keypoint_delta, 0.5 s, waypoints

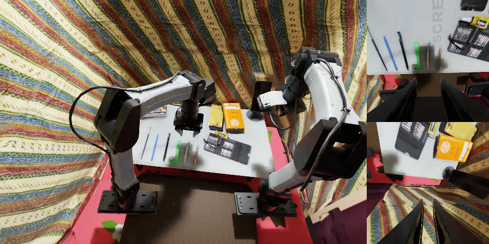R 355 523 483, 5 98 20, -12 -19 97, 21. L 17 611 449, -2 100 -2, 99 2 -14, 45. Camera 746, 0 77 64, 100 0 0

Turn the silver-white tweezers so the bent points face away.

R500500500499499504500501496 L497487498501499502510502501
